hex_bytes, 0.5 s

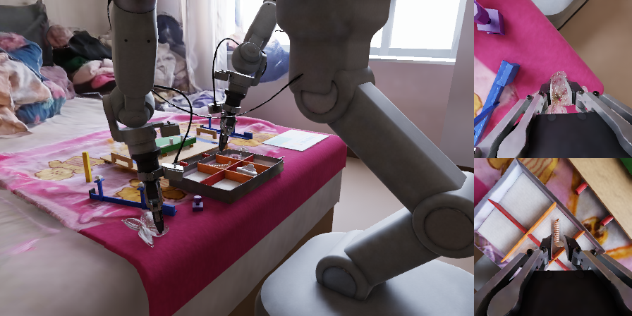R -53 381 1194, -26 97 -5, -17 0 98, 24. L -186 452 794, 12 99 -7, 23 -9 -97, 26. Camera 466, 0 33 94, 100 0 0

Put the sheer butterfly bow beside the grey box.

653A637BC7E76E78205DB8AE7A9652815825756CE7
